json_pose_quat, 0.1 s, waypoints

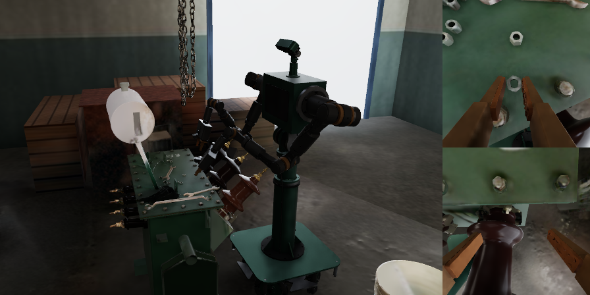R 359 -436 43, 28 -1 -96, -4 -100 0, 72. L 472 -103 25, 53 -26 -81, -44 -90 0, 17. Camera 986 1678 838, -32 -88 -34, -94 34 0
{"right": {"position": [0.359, -0.436, 0.043], "rotation": [0.003, 0.990, -0.018, 0.142], "gripper": 0.072}, "left": {"position": [0.472, -0.103, 0.025], "rotation": [0.070, 0.927, -0.214, 0.300], "gripper": 0.017}}

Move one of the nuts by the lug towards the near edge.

{"right": {"position": [0.359, -0.438, 0.044]}, "left": {"position": [0.472, -0.103, 0.015], "rotation": [0.067, 0.928, -0.210, 0.301], "gripper": 0.028}}
